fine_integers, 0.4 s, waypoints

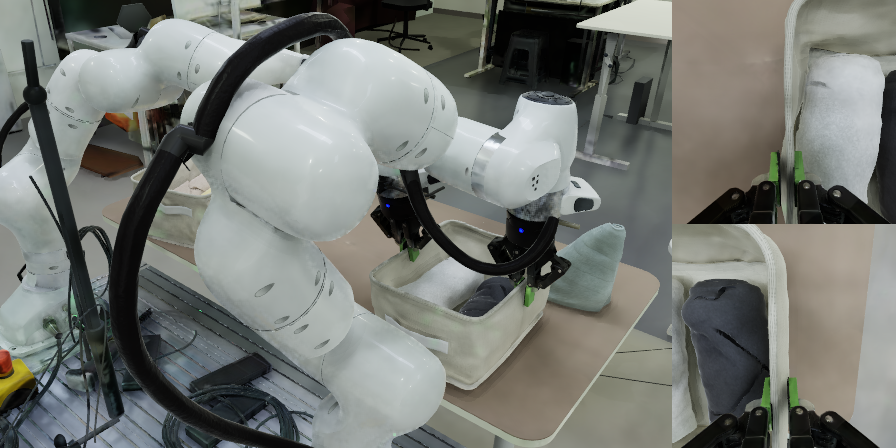R 366 -476 132, 12 0 -99, 2 -100 0, 13. L 362 -252 128, 32 2 -95, 5 -100 -1, 13. Camera -498 -811 732, 67 57 -47, 65 -76 0
36639,-47637,13230,31352,347,1916,1347,36221,-25200,12834,-30830,-699,-5115,1289

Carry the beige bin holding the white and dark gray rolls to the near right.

36674,-47574,12106,31373,321,2035,0,36367,-25279,11583,-30925,-671,-5072,25
